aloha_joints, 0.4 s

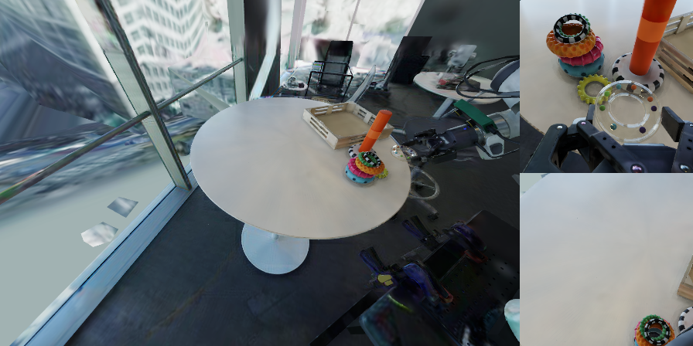R joints -22 23 -22 -132 74 113 31, 458 -194 69, 51 63 -58, 77 -63 -1, 82. Camera 279 510 466, 60 -34 -72, -47 -88 2
[-0.385, 0.401, -0.389, -2.306, 1.292, 1.965, 0.534, 0.93]

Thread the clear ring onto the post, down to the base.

[-0.336, 0.116, -0.412, -2.357, 1.148, 1.976, 0.782, 0.64]
